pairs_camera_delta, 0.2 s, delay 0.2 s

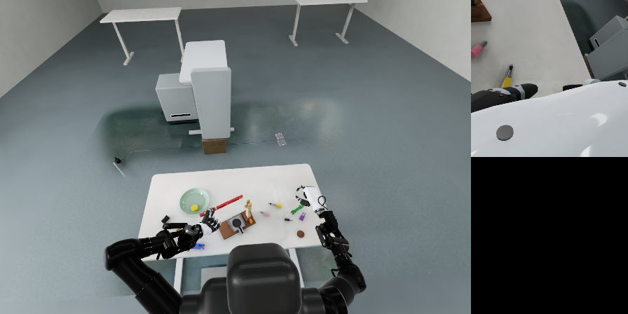R 358 213 1184, -72 -5 69, 19 -97 13, 26, tips -26 117 185, -32 168 206, -38 125 157, -59 130 148, -79 136 140. L -113 270 1033, 31 -73 61, 2 64 77, 19, tips 10 118 196, 12 172 203, 23 127 151, 45 133 146, 66 138 140. Camera 1238, -2 -65 -76

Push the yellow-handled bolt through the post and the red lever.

R: position x=-50 y=+89 z=+115 rotation rx=-30.2 ry=+2.4 rz=+9.7 grip=+3 thumb thumb_x=+0 thumb_y=+0 thumb_z=+0 index index_x=+0 index_y=-1 index_z=+0 little little_x=+0 little_y=+0 little_z=+0 | L: position x=+0 y=+0 z=+0 rotation rx=+0.0 ry=+0.0 rz=+0.1 grip=-19 thumb thumb_x=+0 thumb_y=+0 thumb_z=+0 index index_x=+0 index_y=+0 index_z=+0
